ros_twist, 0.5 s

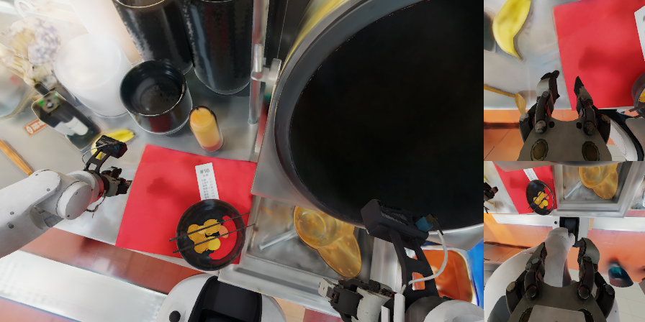R 243 -139 444, 9 21 -97, -1 -98 -21, 62. L 350 398 108, 36 1 -93, -8 -100 -5, 28. Camera 256 17 872, 30 9 -95, 27 -96 0

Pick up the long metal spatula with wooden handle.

right_twist: {linear: {x: 0.000, y: 0.000, z: 0.000}, angular: {x: 0.00, y: 0.00, z: 0.00}}
right_gripper: {position: 0.062}
left_twist: {linear: {x: -0.022, y: 0.275, z: -0.028}, angular: {x: 0.08, y: -0.27, z: 0.98}}
left_gripper: {position: 0.030}
